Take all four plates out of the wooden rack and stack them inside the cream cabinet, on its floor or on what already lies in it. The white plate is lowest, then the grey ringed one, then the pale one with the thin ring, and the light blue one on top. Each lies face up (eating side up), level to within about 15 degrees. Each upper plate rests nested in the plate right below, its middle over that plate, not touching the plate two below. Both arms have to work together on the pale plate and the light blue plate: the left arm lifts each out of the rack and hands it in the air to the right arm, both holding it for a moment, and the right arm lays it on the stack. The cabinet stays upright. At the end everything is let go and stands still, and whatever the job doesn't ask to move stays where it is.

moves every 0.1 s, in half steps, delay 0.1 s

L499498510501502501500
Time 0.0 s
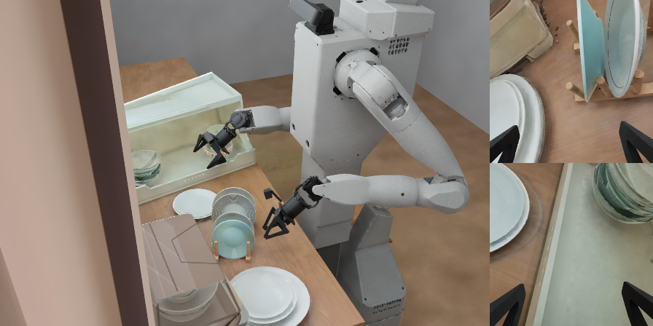C535 R454801694429565474440464572089e591787749 L513797584427563473502542591089e661770604

L497496519504502501500
R504500498 L495492541509506502485
L494488558512508505485
L492484578516512506477
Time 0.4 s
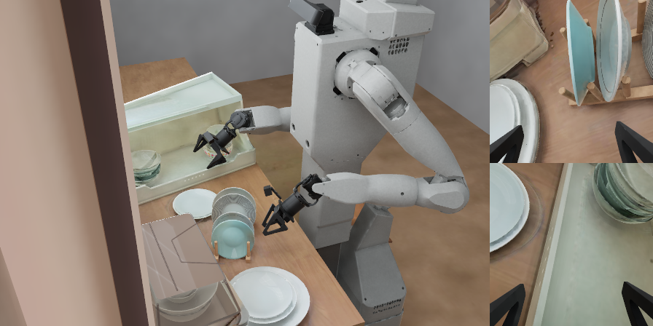C535 R454801694429565474440464572089e591787749 L512796588425562477505540592077e661770605

L493482593520514507486
L493480601527518508477e506502532
L493480601532520509486e506500532
L494482594535522512480
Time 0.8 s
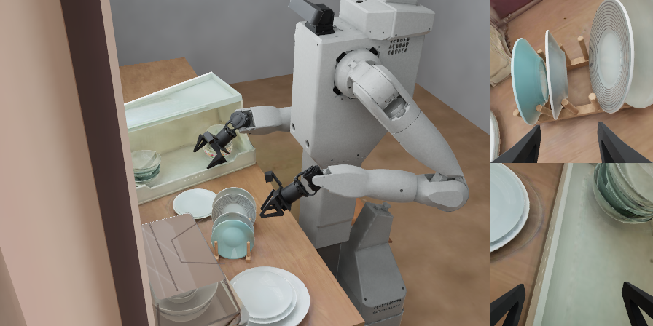C535 R454801694429565474440464572089e591787749 L511793607420560496515526595046e662770608

L493484593538524512489
L490490571533522508487
L483492555530518508494
L479496530519512506494
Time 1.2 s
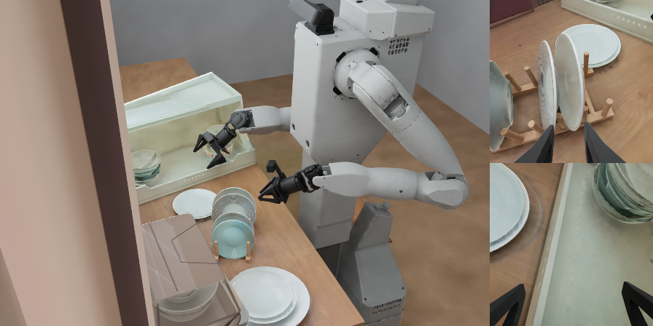C535 R454801694429565474440464572089e591787749 L510789624418552523530504595025e663770610

L475496516512506505500
L478496507506502502500
L482498503
L489498501
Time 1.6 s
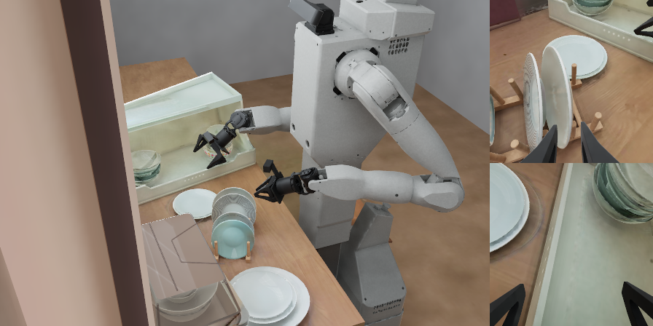C535 R454801694429565474440464572089e591787749 L506789626418548530534499594021e660773609

L494498500
hold
hold
hold
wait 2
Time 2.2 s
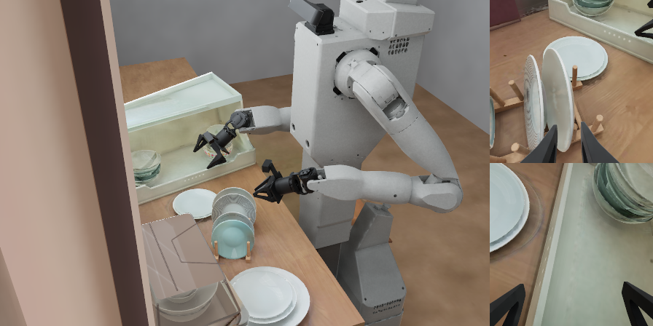C535 R454801694429565474440464572089e591787749 L506789626418548530534498594021e659773609

hold
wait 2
L493504505506500500500
L485506508511500499500
L471514512510500501500
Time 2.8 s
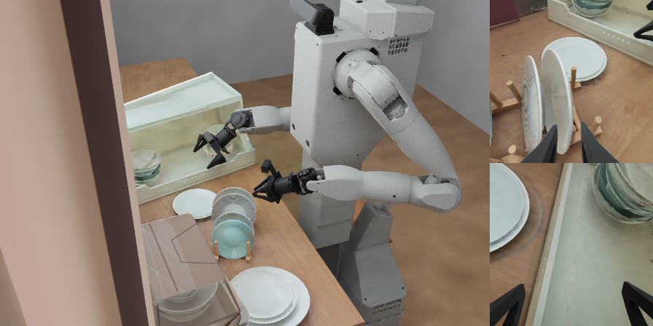C535 R454801694429565474440464572089e592787748 L504790627418547533534494594021e657775610

Re513502464 L463516515
Re516504455 L467514513
L473508506
R501500493 L486504501500498500480
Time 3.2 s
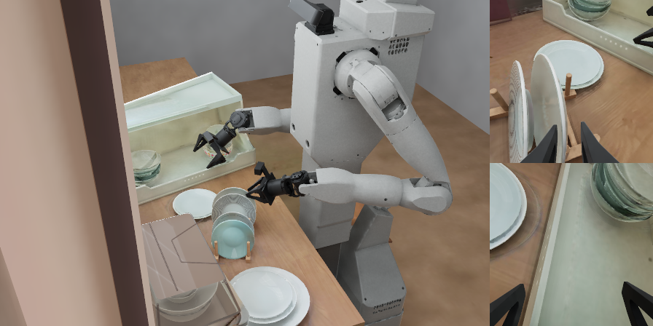C535 R454801694429565474441464572089e593788744 L499792630418546535534491593021e652778612

R499500504e505500486 L494504498500498500480
R498500506 L499500499500500500493
hold
R501500496
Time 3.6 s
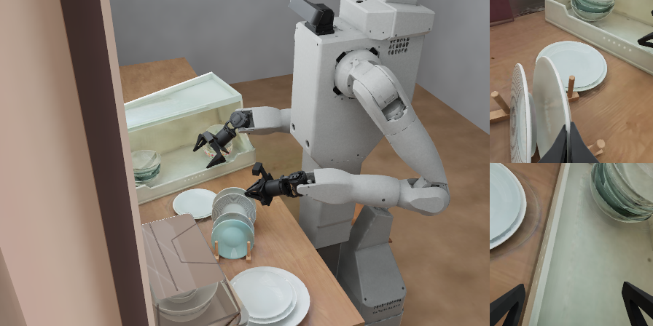C535 R454801695428565474441463572089e593788743 L498793630418546534534491594003e651779613

hold
hold
hold
L496484499500500503498
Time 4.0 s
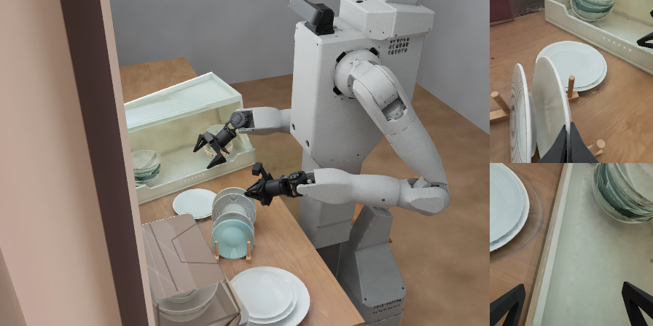C535 R454801694429565474440464572089e594788743 L498793630418546534534491594003e651779613

L493466499500500506498
R507498507500496503500 L496448502499502510498
R513496512502494504500e526492491 L499430504500502516498
R531492528502488507485e549480511 L498418514499508526498
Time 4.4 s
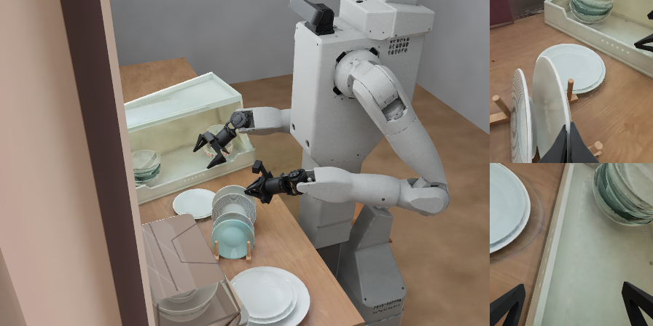C535 R455800694428564472439463570089e595787743 L498789630417545534534492594003e650779612

R545490537501484511485 L500418521498514530498
R561488543502478513476 L493436532495526533498
R545496543506484508485 L493464523496518520498
R552492546505480512492 L486470525494520522498
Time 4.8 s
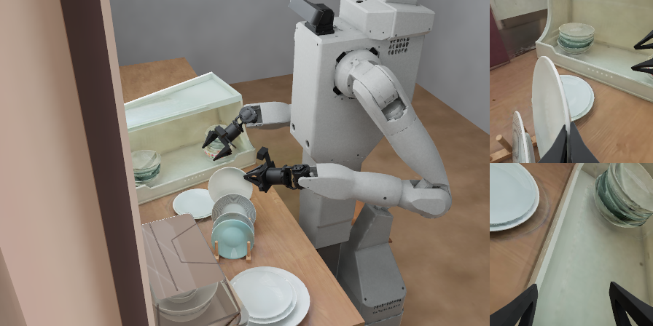C535 R463798702427559465435457563061e606781749 L497777635415530544546500589003e650778607

R564480546504470520486 L471478539492532527498
R577472561508464524485e581416590 L464486553489544530498
R562490547509476514492e560436562 L468494530488530519498
R553482525513472512491e542446556 L466494518486526522498
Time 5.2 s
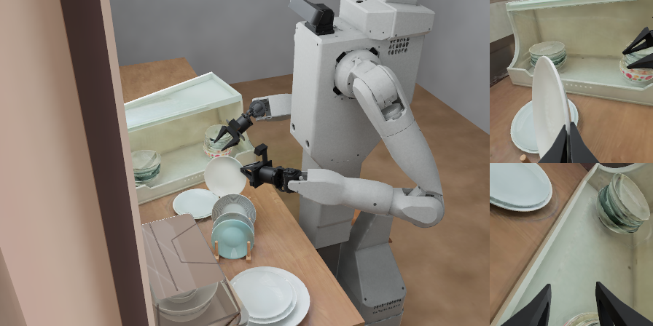C535 R474794711428552453430446548041e616771762 L492777644425522562566514574003e641781597

R530486505510482506491 L477488514491520519498
R526474501513478512495 L475496531491528519498
R516482503510486509500 L477490517493518517498
R516476488522478509500e494492522 L472492523487526526498
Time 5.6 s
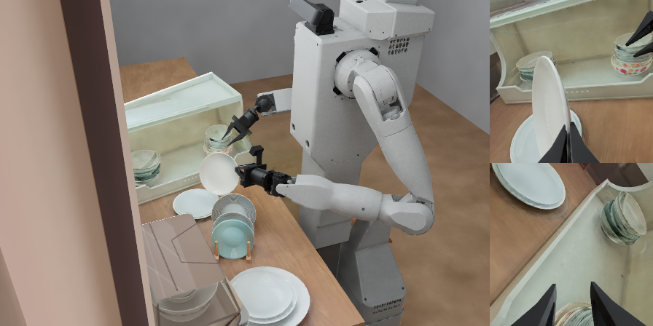C535 R478790711431550447429439535031e620766769 L489778648433519572574524563003e632782590

R514466467532470512500e473504527 L466488523481534537498
R503444439536464516500 L466492520477538544498
R494436428541464517500 L462488509476532548498
R488438426546464517500 L465484504477530550498
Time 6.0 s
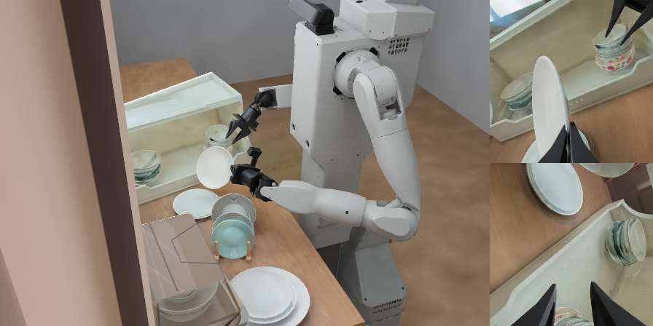C535 R482784702440560447429429501031e611766777 L484780654449516585577553536003e617783583

R487436424545462519500 L471488509477530550498
R487434424547462520500e323542546 L472488510479530548498
R485432423548462521500e301542529 L472486510481528545498
R486436429545464519500e302538512 L474482509487524539498
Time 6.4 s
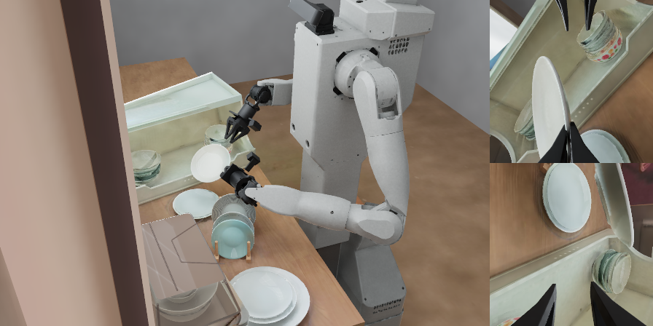C535 R481776690446568451438428468031e588772785 L480782655464518592561578508003e605783579

R489438431545466519500e299536498 L476478508489520533498
R487444443539470516500e322528492 L483480507494514524498
R487450454535476515500e345520488 L489482506498510517498
R488460468525482514500e383512490 L495482506502504510498e485494487
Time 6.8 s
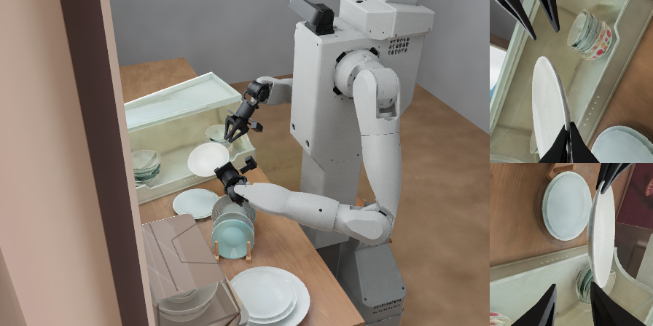C535 R481771682449573456447432450031e569776785 L477782655472521594548588495003e597783577

R489470479515488510500e420506493 L496484504503500505498e492494488
R490480491507496507500e459502498 L497482503
R494492500 L497482500
L497480500
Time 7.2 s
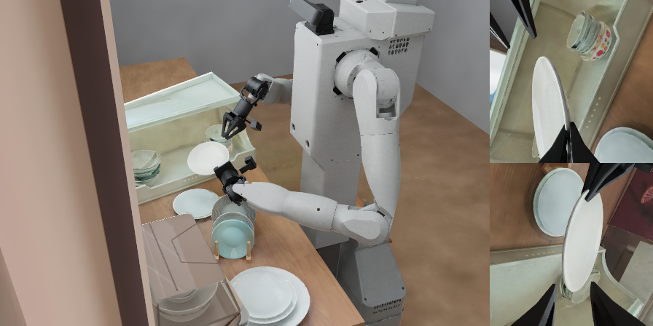C535 R479766680447574458453433442031e558777784 L477782657472521594547588495003e596782577

L497480500
L499484501
L499490501
L501496501
